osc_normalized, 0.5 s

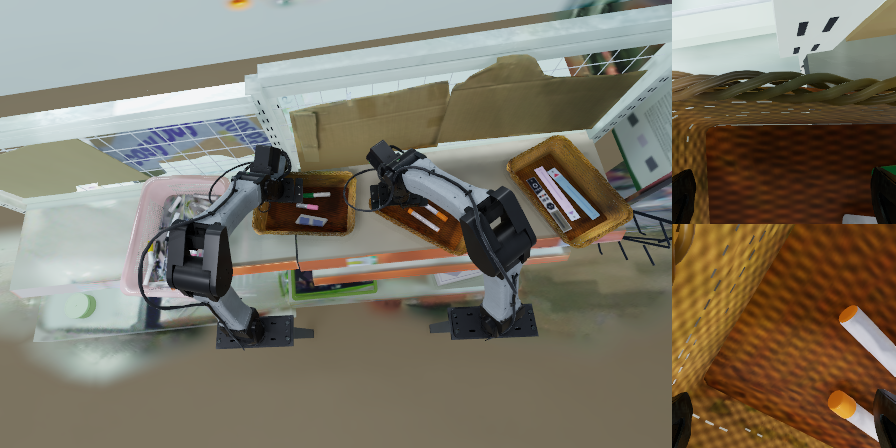R 329 -98 42, 7 -1 -100, 0 -100 1, 98. L 393 229 36, 34 -4 -94, -9 -100 1, 98. Camera -24 -4 957, 31 8 -95, -4 -99 -10

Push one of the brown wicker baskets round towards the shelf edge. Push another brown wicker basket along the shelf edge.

[-0.275, 0.217, -0.001, -0.005, 0.010, 0.000, -1.00, -0.014, 0.130, 0.005, 0.002, 0.062, 0.095, -1.00]
